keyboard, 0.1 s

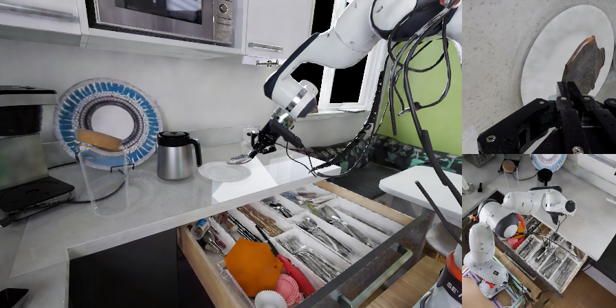R 100 281 884, -56 82 6, -82 -56 -11, 7. Camera 378, 1 30 95, 100 -4 0

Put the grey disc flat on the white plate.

> a1 f3 w13 e2 x7
